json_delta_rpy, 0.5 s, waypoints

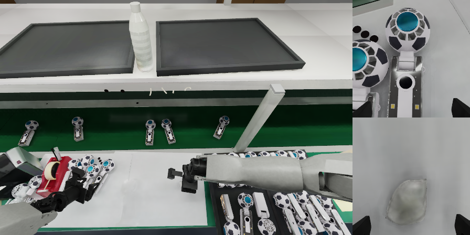R 406 13 51, 3 20 -98, 100 -9 1, 75. L 390 462 93, 66 -24 -71, -34 -94 1, 70. Base. Camera 160 59 862, 63 0 -78, 0 -100 0

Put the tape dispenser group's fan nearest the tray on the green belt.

{"right": {"position": {"x": -1.7, "y": -1.3, "z": -15.1}, "rotation": {"roll": -2.7, "pitch": 0.4, "yaw": 0.0}}, "left": {"position": {"x": -10.4, "y": 10.7, "z": -7.9}, "rotation": {"roll": -0.1, "pitch": -0.1, "yaw": -0.3}}}
